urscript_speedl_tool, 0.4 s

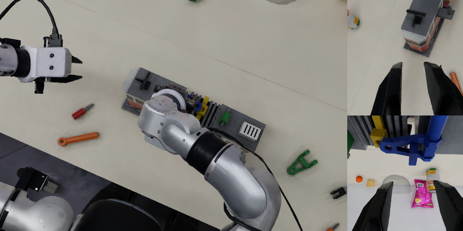R 18 737 234, 28 83 49, -90 5 43, 44. L -188 695 271, 66 73 17, -4 26 -97, 24. Camera 946, 0 97 25, 100 0 0

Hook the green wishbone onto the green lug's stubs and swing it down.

speedl(in_tool([0.007, -0.191, -0.020, -0.09, 0.12, 0.33]), a=5) # right
rq_move(117) # right
speedl(in_tool([-0.093, 0.001, -0.099, 0.30, 0.08, -0.93]), a=5) # left
rq_move(180) # left
